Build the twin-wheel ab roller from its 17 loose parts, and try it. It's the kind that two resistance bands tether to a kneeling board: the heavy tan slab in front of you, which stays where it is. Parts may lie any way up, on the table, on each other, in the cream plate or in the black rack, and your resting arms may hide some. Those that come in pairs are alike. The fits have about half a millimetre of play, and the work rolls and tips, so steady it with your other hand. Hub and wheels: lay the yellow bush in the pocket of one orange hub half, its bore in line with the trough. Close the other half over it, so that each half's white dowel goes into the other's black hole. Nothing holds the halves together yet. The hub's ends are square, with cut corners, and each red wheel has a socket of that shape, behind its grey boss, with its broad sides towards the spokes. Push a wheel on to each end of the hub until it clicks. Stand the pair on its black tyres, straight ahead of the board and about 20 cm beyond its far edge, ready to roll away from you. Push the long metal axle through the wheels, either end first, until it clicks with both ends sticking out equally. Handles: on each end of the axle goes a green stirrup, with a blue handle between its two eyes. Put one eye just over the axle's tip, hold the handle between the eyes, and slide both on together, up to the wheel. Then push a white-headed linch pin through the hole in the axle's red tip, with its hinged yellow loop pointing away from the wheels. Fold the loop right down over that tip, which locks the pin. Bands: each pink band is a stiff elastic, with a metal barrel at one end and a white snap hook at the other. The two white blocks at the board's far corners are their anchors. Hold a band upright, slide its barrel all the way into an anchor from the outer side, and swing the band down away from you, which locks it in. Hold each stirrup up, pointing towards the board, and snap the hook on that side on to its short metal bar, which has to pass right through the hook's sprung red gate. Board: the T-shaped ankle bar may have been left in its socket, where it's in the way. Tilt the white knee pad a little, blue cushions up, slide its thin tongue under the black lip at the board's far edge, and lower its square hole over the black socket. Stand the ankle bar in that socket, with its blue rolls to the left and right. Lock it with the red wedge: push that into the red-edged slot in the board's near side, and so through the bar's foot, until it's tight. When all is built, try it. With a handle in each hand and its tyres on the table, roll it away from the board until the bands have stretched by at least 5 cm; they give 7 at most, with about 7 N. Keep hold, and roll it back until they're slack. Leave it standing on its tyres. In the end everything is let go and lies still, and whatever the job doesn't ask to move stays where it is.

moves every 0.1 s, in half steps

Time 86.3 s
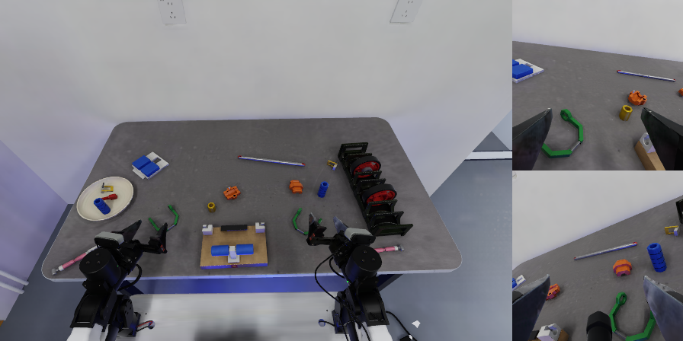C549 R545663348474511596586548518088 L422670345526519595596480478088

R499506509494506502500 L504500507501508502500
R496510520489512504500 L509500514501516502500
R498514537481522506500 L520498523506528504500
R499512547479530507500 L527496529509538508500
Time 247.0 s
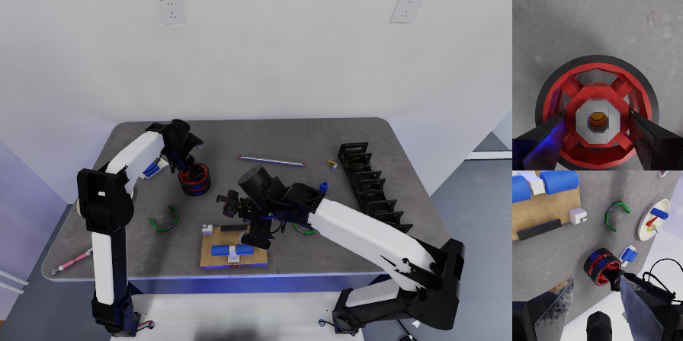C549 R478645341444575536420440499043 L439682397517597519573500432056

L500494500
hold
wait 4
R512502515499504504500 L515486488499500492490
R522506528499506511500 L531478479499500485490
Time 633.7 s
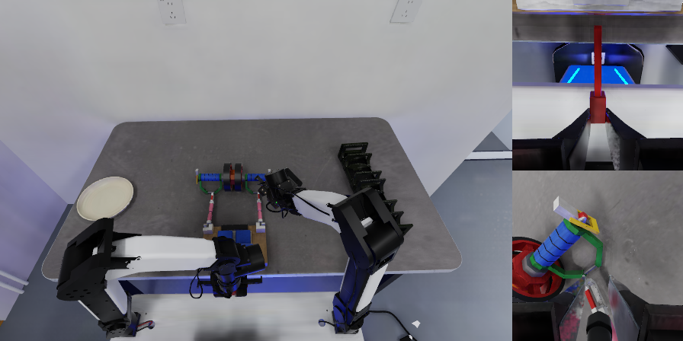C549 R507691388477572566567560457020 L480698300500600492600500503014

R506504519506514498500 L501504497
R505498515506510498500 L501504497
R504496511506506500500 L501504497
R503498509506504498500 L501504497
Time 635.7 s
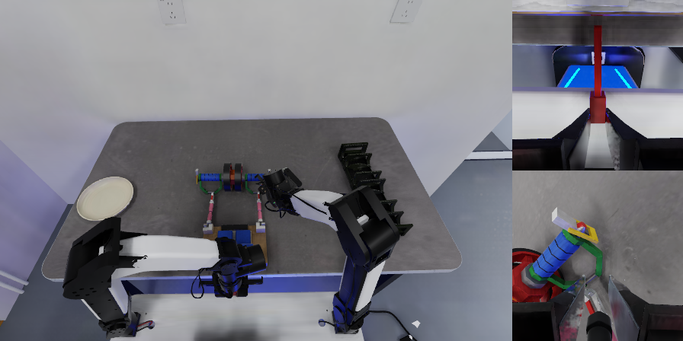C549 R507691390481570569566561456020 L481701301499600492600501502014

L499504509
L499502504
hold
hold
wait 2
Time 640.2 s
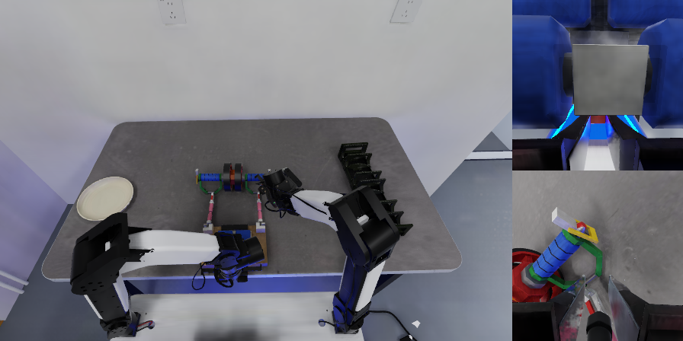C549 R507691390481570569566561456020 L480705315500600509600500503014

L500496523
L498496526
L500498532506498500490
L500498536509498501490
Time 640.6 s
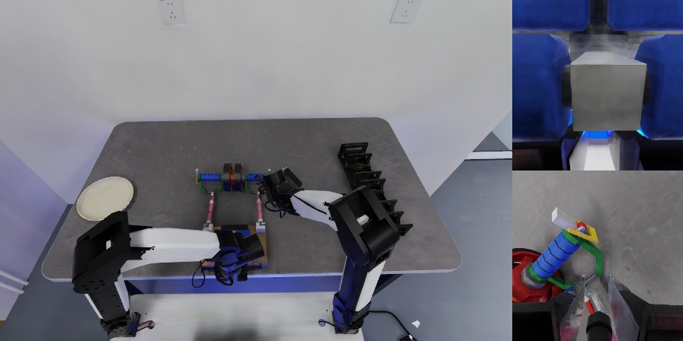C549 R507691390481570569566561456020 L480705315500600506600500502014

L500496542511498501490
L500496544513496500490
L499496547513496500490
L499496547515496501490
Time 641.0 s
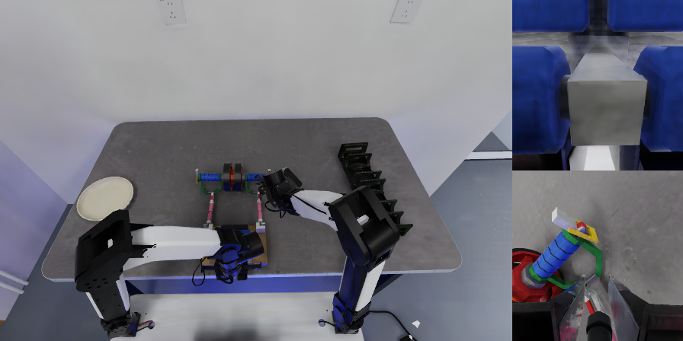C549 R507691390481570569566561456020 L480705315500600503600500502014

L499498547517496500490
L499496547519496500490
L499496547519496500490
L499498547519496500490
L499496547519496500490
L499496547519496500490
L499496547519496500490
L499496547519496500490
L499498547519496500490
L499498547519496500490
L499496547519496500490
L499496547519496500490
L499498547519496500490
L499496547519496500490
L500500500500500500490
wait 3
L501500504502500499519
L499500504500500500519
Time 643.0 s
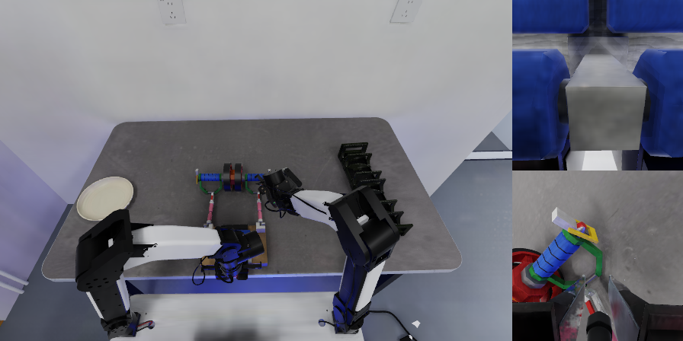C549 R507691390481570569566561456020 L480705315500600503600500502023

L501500502500500500514
hold
hold
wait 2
L501486491
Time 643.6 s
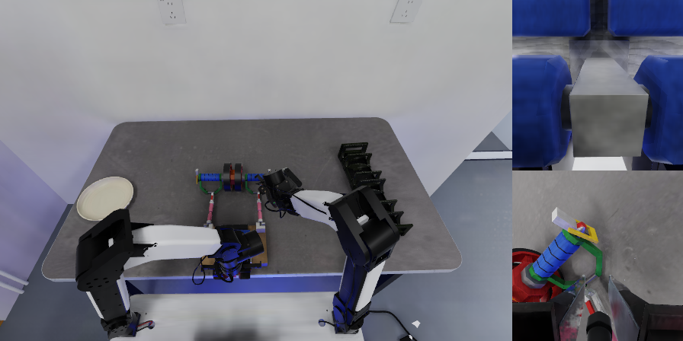C549 R507691390481570569566561456020 L480705315500600503600500502031

L500474483
L497460467
L496452457
L495460460
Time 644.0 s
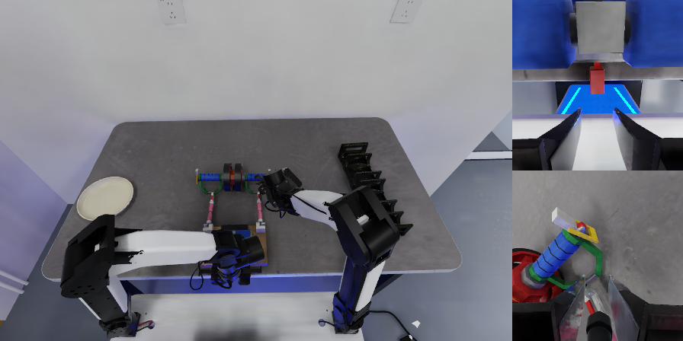C549 R507691390481570569566561456020 L480698309500600503600500501031

L495468466
L495482480
L498490494
L500496500
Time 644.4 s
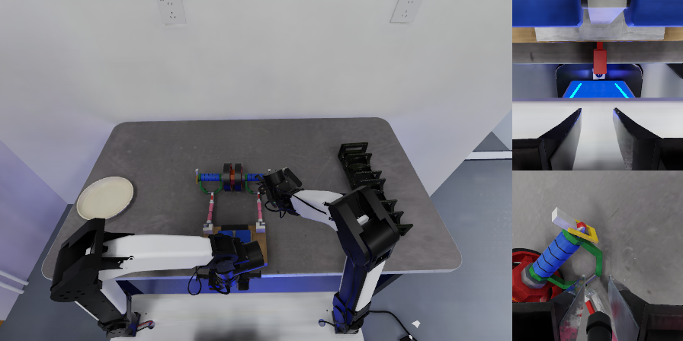C549 R507691390481570569566561456020 L479695306499600503600501501031

L500496500
L501496502
L501496502
L500496500
L500496500
L501496502
L501496502
L500496500
L500496500
L501496502
L500496500
L499496498
L501496497
L499496498
L499496498
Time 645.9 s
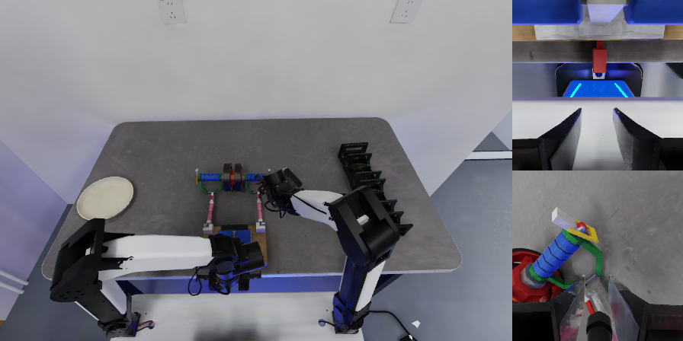C549 R507691390481570569566561456020 L479695305500600503600500501031

hold
hold
hold
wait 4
R498508505 L487482506501496497500
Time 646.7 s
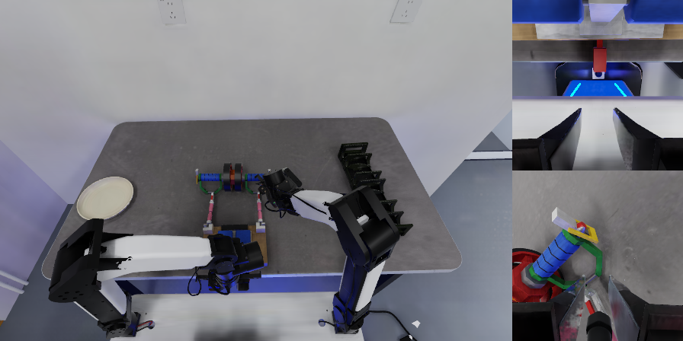C549 R507691390481570569566561456020 L479694305500600503600500502031

R494516508498500501500 L475466513505494496500
R492518509 L460454524508490493484
R492514509497500503500 L453454531511488494484
R492512509 L453454531511486494492
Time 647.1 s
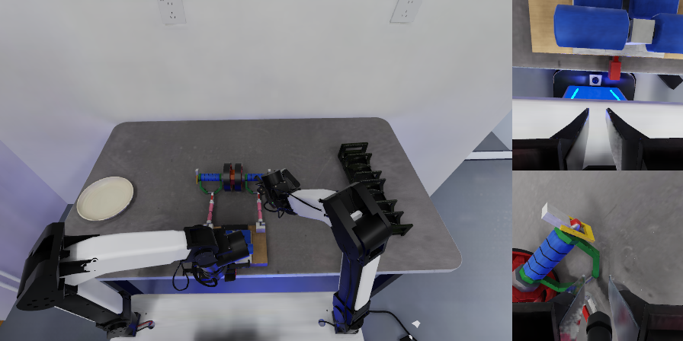C549 R506695391481571568566560455020 L473685310505599509599494508016

R494506506 L454458537510486492500
R497502503 L453460542512486492500
L452460546514486491500
L456466551514486491500
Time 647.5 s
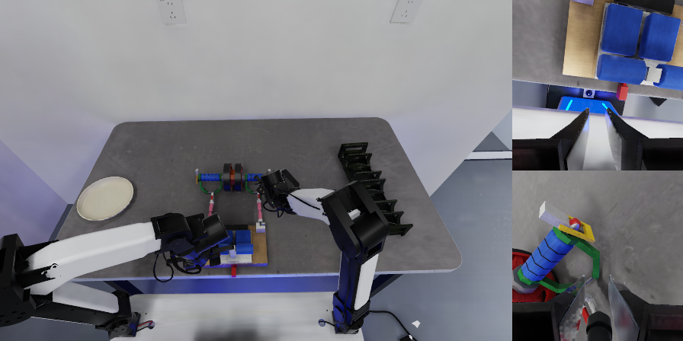C549 R506695392481571567566560454020 L465678317510598516598487517016

L456472557514486491500
L459474559516486490500
L465480563517486488500
L468486568517486488500
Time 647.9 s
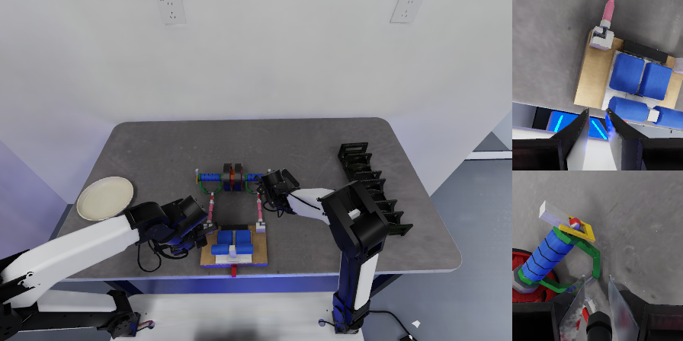C549 R506695392481571567565561454020 L456672330514595528593478528016

L470490572517488488500
L477496574517488488500
L481502574516488486500
L484506575516488486500
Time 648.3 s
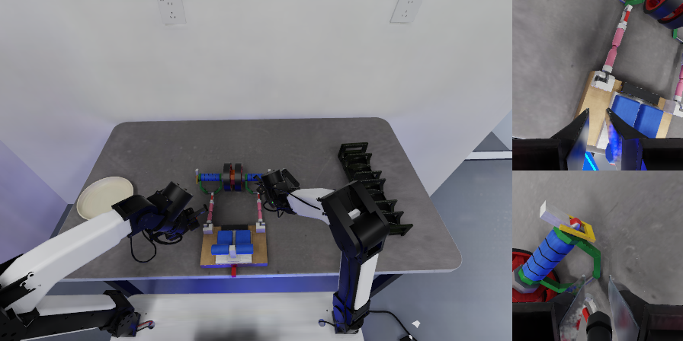C549 R506695392480571567565561454020 L450672342516591537589470535016

L489512578516490486500
L493516578516492486500
L493518578514492487500
L495520578515490488500
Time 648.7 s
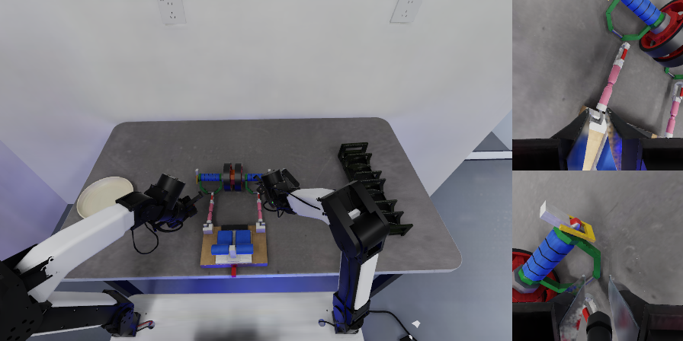C549 R506695392480571567565561454020 L447677358518586547582460541016

L497524577517490488500
L497526577517492488500
L499526577515492488500
L501528576515492488500
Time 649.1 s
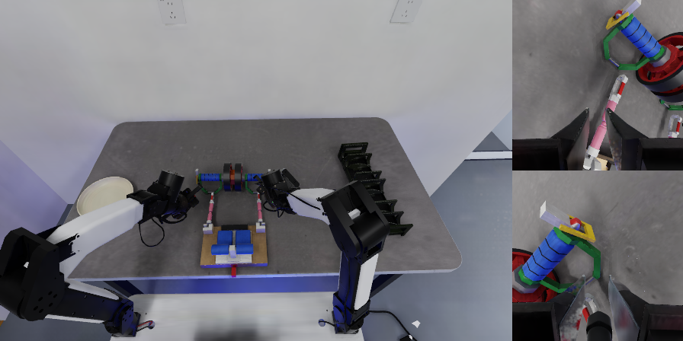C549 R506695392480571567565561454020 L445683371519582554576453544016

L502530573515492488500
L503530569513492489500
L504526562514494491500
L506520553512496492500
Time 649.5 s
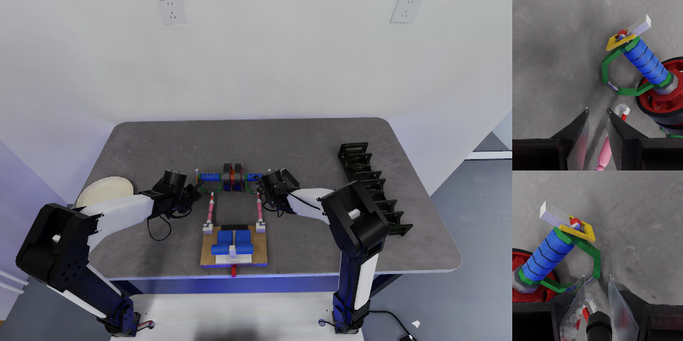C549 R506695392480571567565561454020 L445690381519578559572448546016

L505512547510496492500
L506508536508496493500
L506506530508498493500
L505506526507498496500
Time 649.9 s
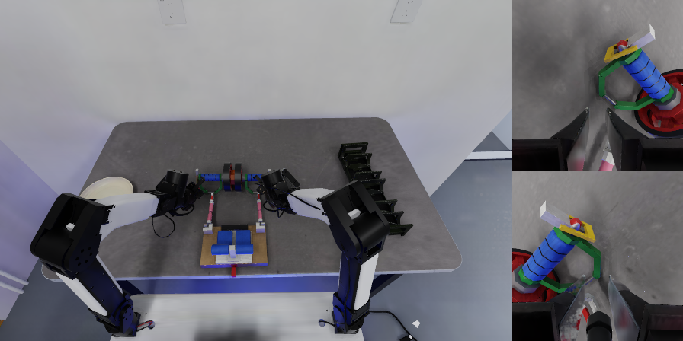C549 R506695392480571567565561454020 L445694387519576562569444546016

L504504524507500496500
L503504522505500496500
L503504522505500496500
L505504520505500496500
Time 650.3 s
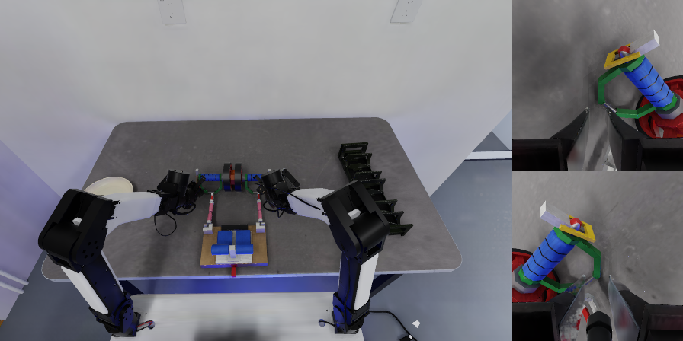C549 R506695392480571567565561454020 L445696390519575564568443546016

L505504520505500496500
L503500516
L503496509
L503496508
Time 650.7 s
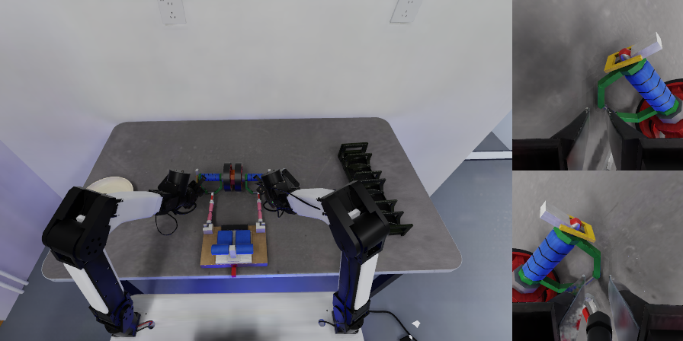C549 R506695392480571567565561454020 L445697391519574564567443546016

L503496508
L504496507
L504496507
L504496507
L504496507
L504496507
L502498506
hold
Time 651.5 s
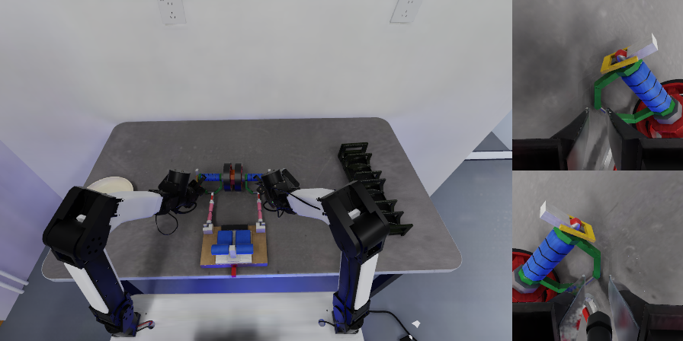C549 R506695392480571567565561454020 L446696392520573565567441545016

hold
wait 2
R498506507 L503506509
R494512515498498501500 L504512518503500501500
R494518519 L505516520
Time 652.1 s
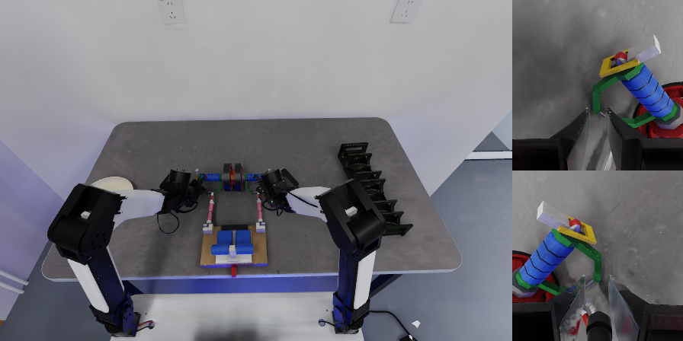C549 R505697394480572567565561454020 L446698394520573565567441545016

R494518519 L505514520
R494516515 L504512518
R497508510 L501508510
R497506510 L499508509
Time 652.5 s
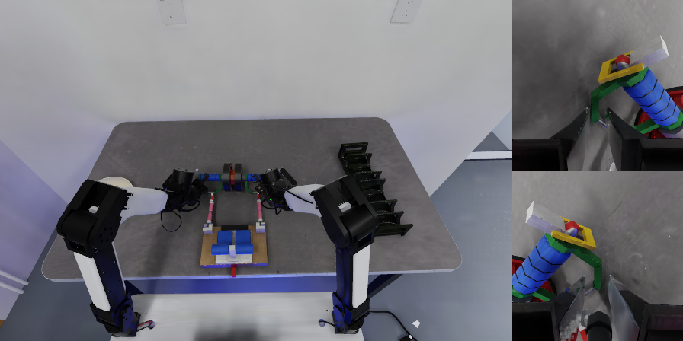C549 R505700396480572566565561454020 L447700397520573566567441545016

R497508510 L499508511
R497512510 L501510510
R498510507 L501508508
R498506507 L500508506
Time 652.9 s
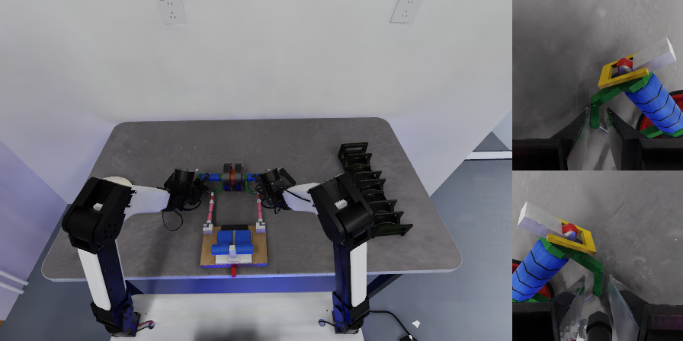C549 R504701398480572566565561454020 L447702398520573566567441545016

R498506507 L500506506
R498504505 L499504504
hold
R500500500499498498480 L498502501501500502484
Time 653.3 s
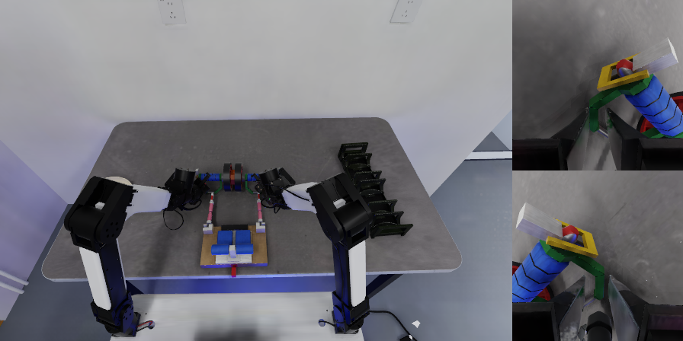C549 R504702399480572566565561454014 L447702399520573566567441545012

R500500500499498498480 L497502499501498502484
R499500498499498498493 L502500499502500499493
R499500498500498500493 L502498499502500499493
R499500498500498500493 L502498499502500499493
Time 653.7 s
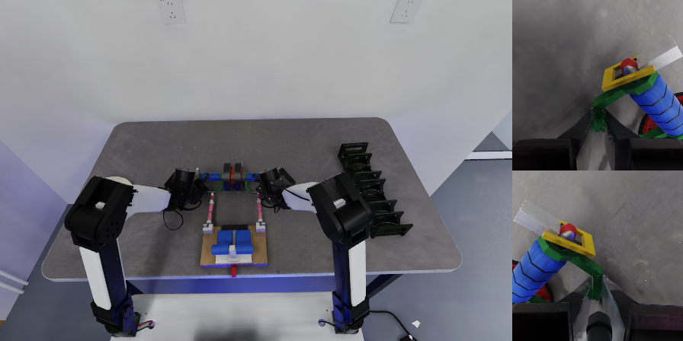C549 R504702398480572566565560454007 L447703399520573566567441545007

hold
hold
hold
hold
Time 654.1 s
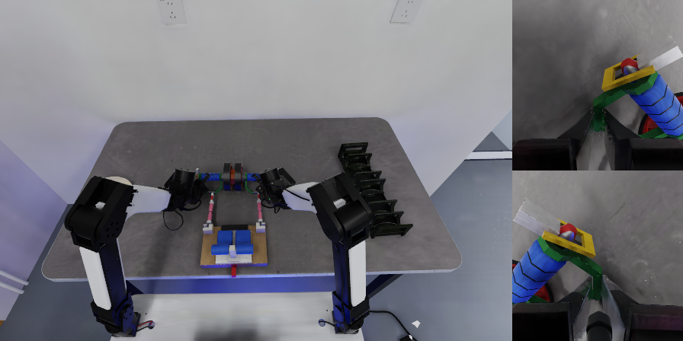C549 R504702398480572566565560454007 L447703399520572566567441545007

hold
hold
R501496497491500499493 L501498497492500501494
R501496496485500499493 L502496495481500500494
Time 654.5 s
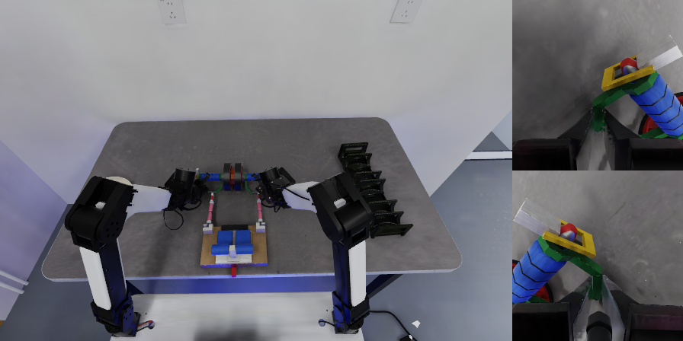C549 R504702398480574564566559453007 L447703399519574564567442547007

R506494492474498498493 L505494490468498500494
R507492489466498501493 L504492488461498498494
R509492489464498500493 L506490487460496499494
R508492491464496500493 L507492489460494499494
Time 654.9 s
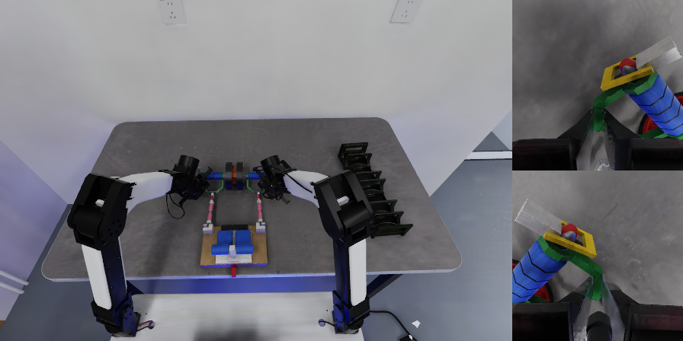C549 R506700398480585548567548443007 L449700397519587546567455559007

R504490492462498500493 L502490489460496499494
R499488492460498499493 L498490488457496498494
R498488488458498500493 L495488485457498498493
R497488486458498500493 L496488482457498498494
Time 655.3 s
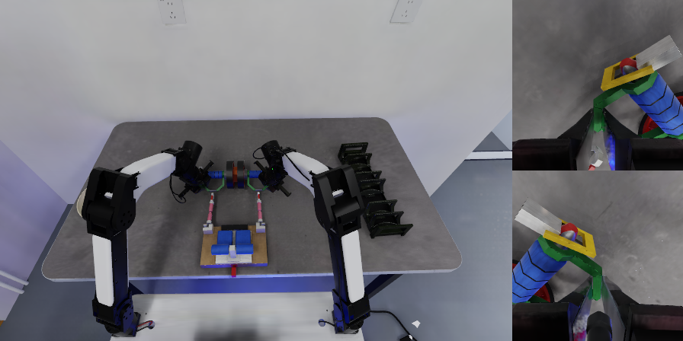C549 R506697398480595526567532433007 L450698397519596523566470569007

R498486482458498500493 L497486478455498499493
R499486479458498500493 L496486476455498499493
R500486475458498500493 L495486472458500500493
R498484471458500500493 L495486468458500500493
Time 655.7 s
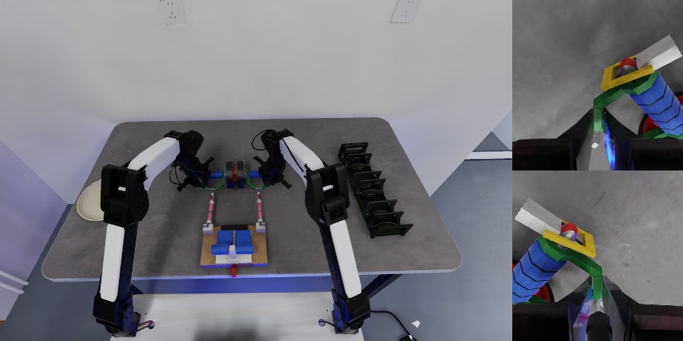C549 R506694397481598502568515428007 L450695395519598499565488575007

R499490466468500500493 L497490465466500499493
R500494464478500499493 L496496463477500500493
R498496471485500501493 L495498468485500499493
R497498480489500499493 L496498476489500499493
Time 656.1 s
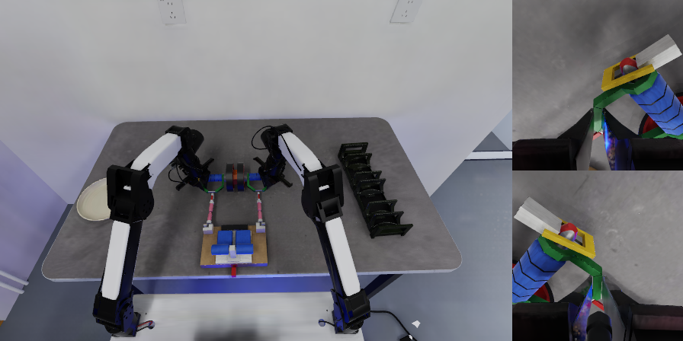C549 R506693393481598491568507427007 L450694391520597488565496576007

R497498480492500501493 L496498476490500501493
R499498477492500501493 L495496474490500501493
R499498477492500501493 L496496476490500501493
R498498482494500500493 L495498480492500501493
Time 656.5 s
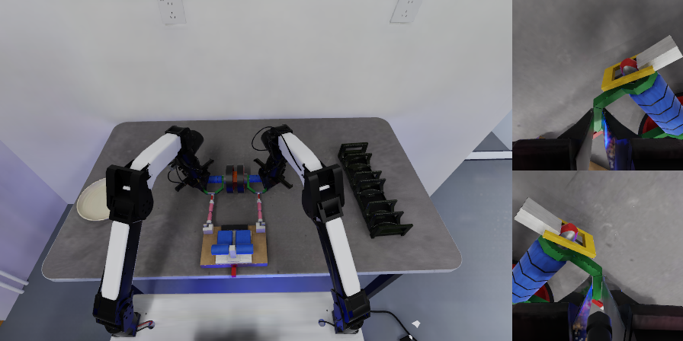C549 R507693391480597489568505427007 L450693389520597486565497576007

R498498488 L497498484494500502493
R497498491 L498500488
R497498491 L497500491
R497498491 L496498489
R497498492 L496498489
R497500492 L497500491
R497500492 L497500491
R497498492 L496498489
R497498492 L496498489
R497500492 L497500491
R497500492 L497498491
R497498492 L497498491
R497498492 L497498491
R497500492 L497498491
R496502489502500499493 L496502489500498500493
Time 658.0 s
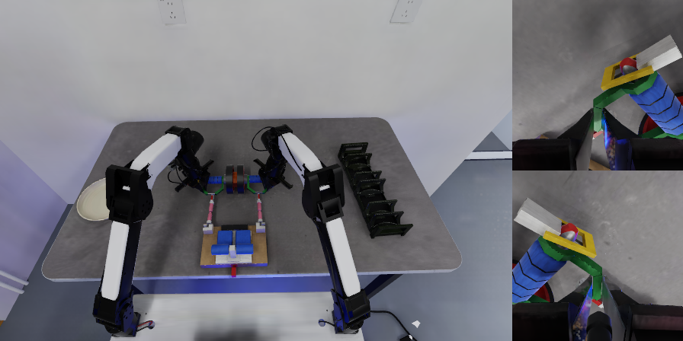C549 R507693390480597489568505427007 L450693388520597486565497576008

R497504486507500502493 L497504484506498500493
R498508488518502502493 L497510484515498501493
R495512491524502502493 L496514489523498500493
R494514500531502504493 L497516497530498502493
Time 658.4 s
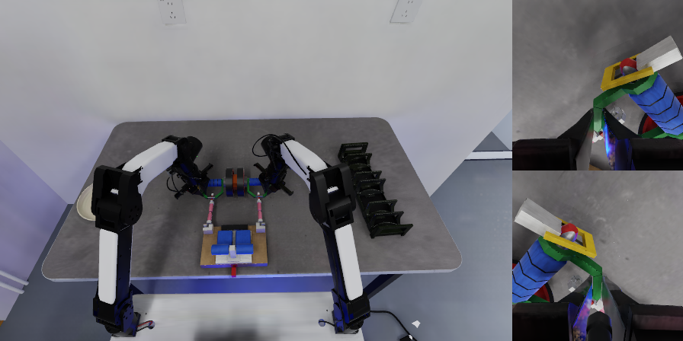C549 R507694388480598501569515429007 L450695386521598498565487575008

R495516504537502502493 L497516503535498503493
R495516504539502502493 L497518503537498502493
R494516506539502503493 L498518505539498502493
R496516506539502503493 L498516505539498502493
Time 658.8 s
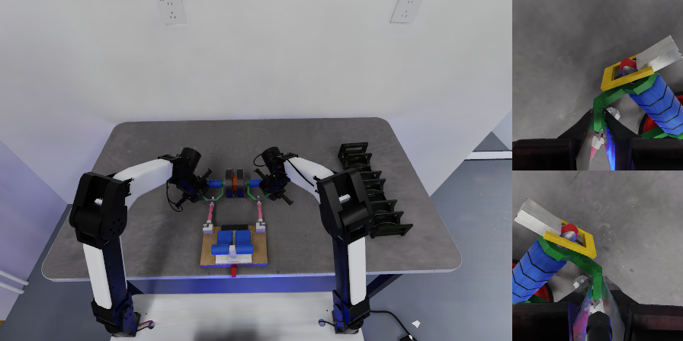C549 R507697387479594525568533435007 L450698386520595523566470569008

R496514508539502503493 L498516505539498502493
R496514506537502502493 L498516505536498500493
R496512506535502503493 L498514505534498501493
R495508510522502503493 L496510508522498501493
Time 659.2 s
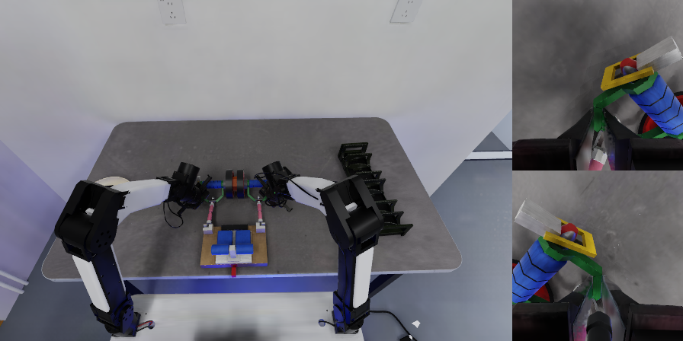C549 R507700389478585547568548444007 L450701387519587545566454560007

R496504512511500502493 L496506512511498501493
R496502512 L496504512
R496500512498500501493 L496502512498500501493
R497500510 L496502508
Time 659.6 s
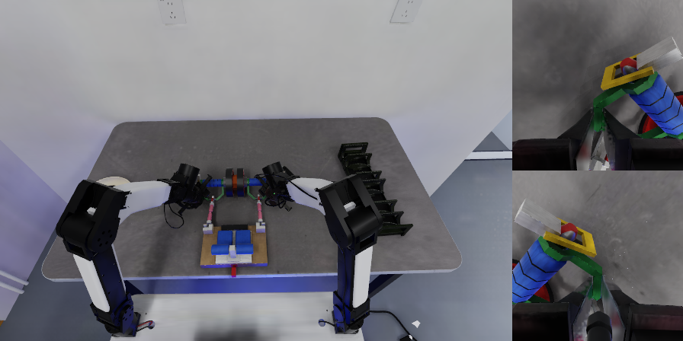C549 R506700391478584550568550446007 L450701389519585548565452559007

R497500503 L496502501
L496502499
L496502501
R496502501 L496502501
L496502501
hold
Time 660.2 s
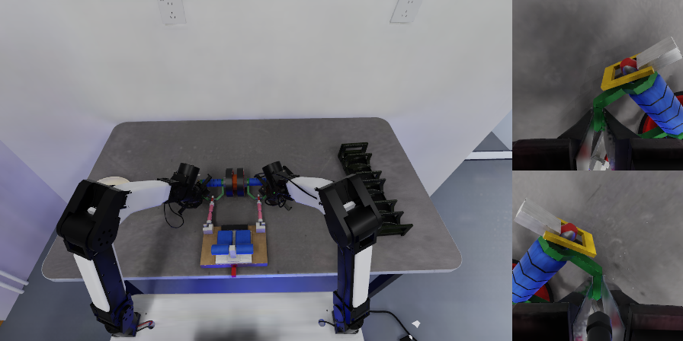C549 R506700391478584549568549445007 L450701389519586548566453559007

hold
hold
hold
hold
hold
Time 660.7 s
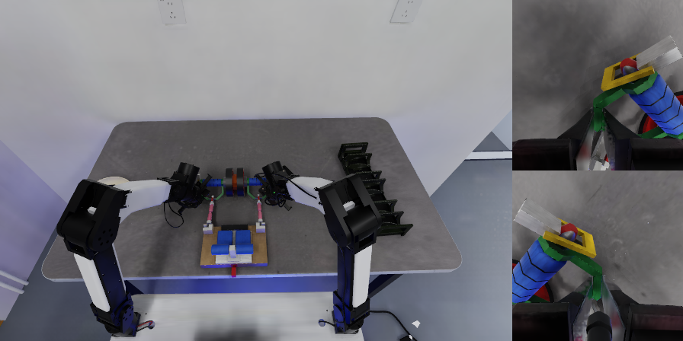C549 R506700391478584549568549445007 L450701389519586548566453559007

R498500501501500502519 L497502499498500501519
R498500501501500502519 L497502499498500501519
R500500500500500500513 L499502498498500501513
R506502498 L503502497
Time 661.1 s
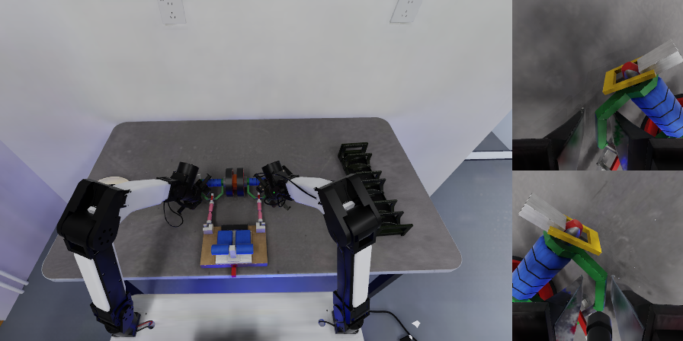C549 R505700391476584549567551446024 L449701389519586547565453559024

R508502497
R508502497
R508502497
R508502497 L503500497
R508502499
R508502499
R506500500
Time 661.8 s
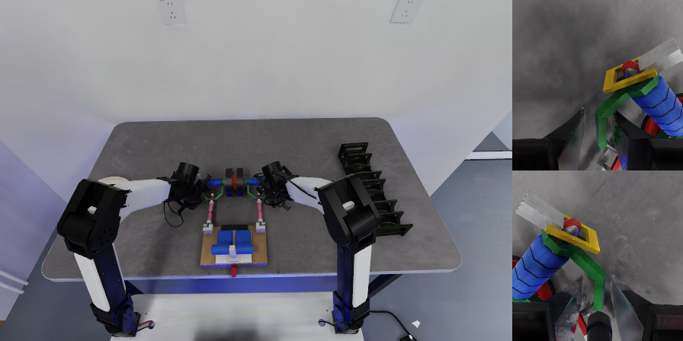C549 R505700391476584549567551446024 L449701389519586547566454559024

R506500500
R506500500
R506500500
R506500500
R506500500
R506500500
R506500500
R504500501
hold
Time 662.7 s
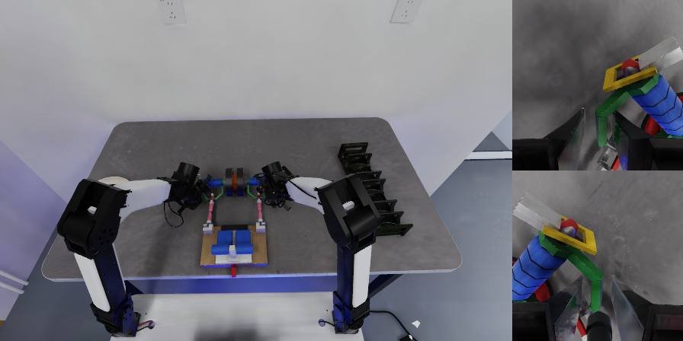C549 R506701391477584549567550445024 L449701389519586547566454559024

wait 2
R506488494 L498488494
R508476487 L495478487
R512462475499504503500 L492458484499494498500
R516458467497508503500 L493450479497490497500
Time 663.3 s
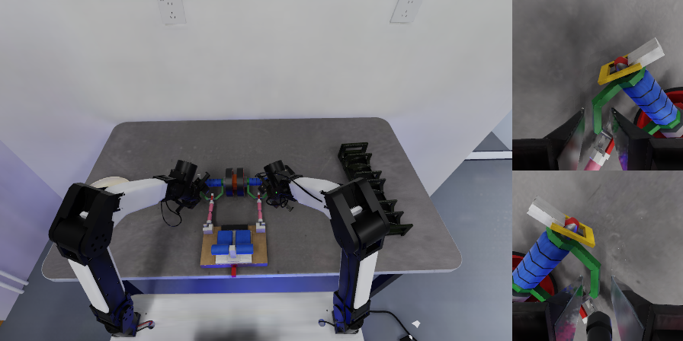C549 R507696388477584549567550445024 L449697388519586547565453560024

R517466463492518507500 L499448490493480492500
R514478461489528512500 L504450505492472488500
R509484471486534515500 L508460512488466485500
R502484482486536515500 L509466514488462485500
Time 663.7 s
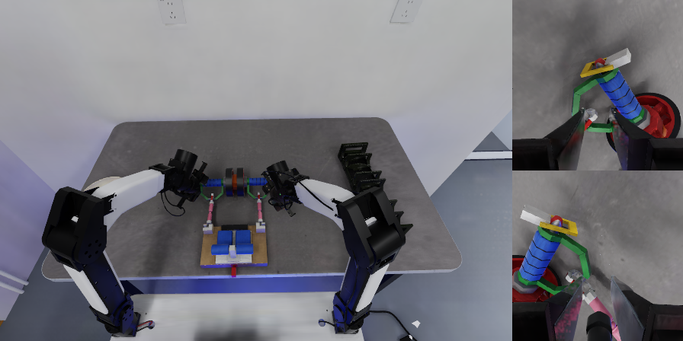C549 R510691381479586547551551431024 L450685389518587547549451572024

R496484499486538515521 L510478516488460483521
R490482508486538515521 L509486514486460484521
R484484522486538515511 L509494514486462484511
R479488531486538515500 L510500516486462484500
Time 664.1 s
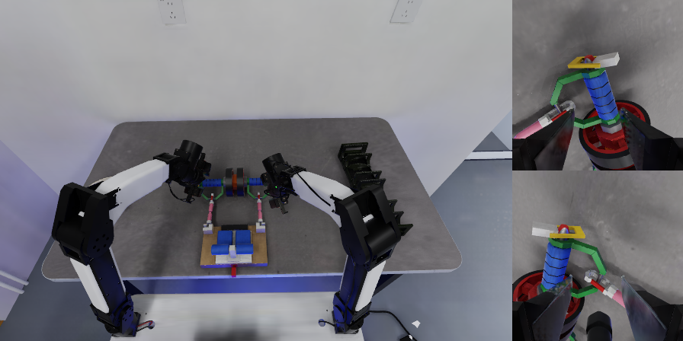C549 R507686385482587546528549418045 L453681393516588545525453584045

R476490536487532513500 L507508514489466487500
R479494532491526510500 L505512509490472491500
R483498525492520507500 L503510508493478492500
R486500520493516504500 L503510508494482494500
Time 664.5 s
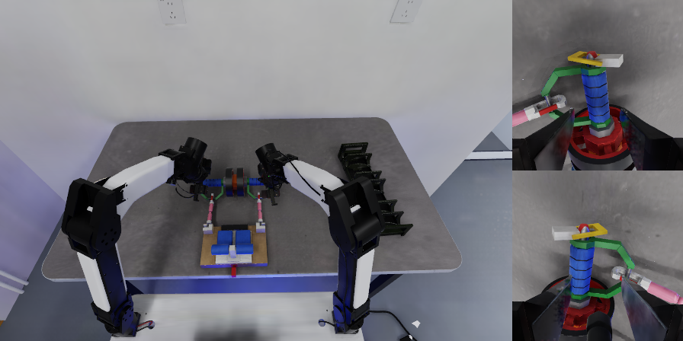C549 R503684391484588545511547412045 L454682396515589543508456589045

R493500511494510502500 L499508504497488497500
R494502508494508502500 L499508503497492499500
R492502509496506501500 L499508503497492499500
R493502511496506501500 L501508502497492497500
